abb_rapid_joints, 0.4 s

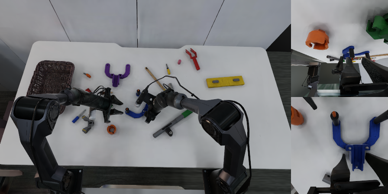R joints 38 120 -67 7 28 -30, 311 -36 27, 10 23 -97, 88 -47 -2, 61. L joints -7 116 -51 -73 47 -38, 310 112 62, 3 -70 -71, 100 4 0, 39. Camera -9 15 903, 41 -3 -91, -1 -100 3
T_ROB_R: MoveAbsJ [37.6,120.0,-67.4,6.5,28.3,-29.7], vmax, fine, tool0;
T_ROB_R: g_MoveTo 60.8;
T_ROB_L: MoveAbsJ [-7.1,116.5,-51.0,-72.7,46.5,-38.3], vmax, fine, tool0;
T_ROB_L: g_MoveTo 39.1;

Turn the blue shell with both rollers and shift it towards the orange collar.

T_ROB_R: MoveAbsJ [37.7,121.4,-67.3,6.7,25.6,-29.7], vmax, fine, tool0;
T_ROB_R: g_MoveTo 61.6;
T_ROB_L: g_MoveTo 39.3;
